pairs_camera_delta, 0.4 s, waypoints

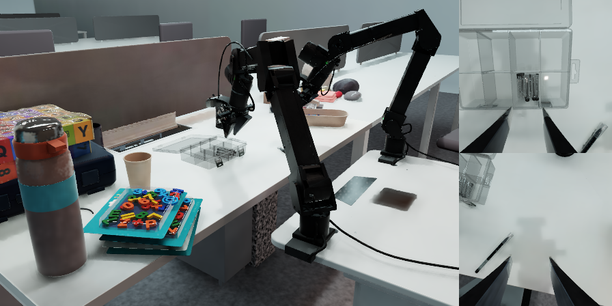R 234 -155 1327, -44 74 51, 43 -32 84, 48. L 5 -63 1237, -21 84 50, 64 -27 72, 38. Camera 465, 0 -93 -36

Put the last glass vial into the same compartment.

R: position x=+0 y=+1 z=+1 rotation rx=-0.8 ry=+0.3 rz=+0.0 grip=+1 | L: position x=+10 y=-20 z=-18 rotation rx=+2.0 ry=-0.9 rz=+1.3 grip=+12
